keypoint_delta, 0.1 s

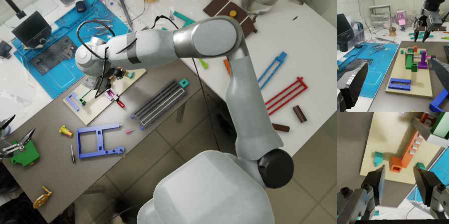R -204 964 427, 1 94 33, -91 -12 39, 40. L -480 860 198, 53 17 83, 85 0 -53, 79. Camera 1074, 0 96 26, 100 0 0

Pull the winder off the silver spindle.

R532495450483495533465492497 L500500500504500498496500502
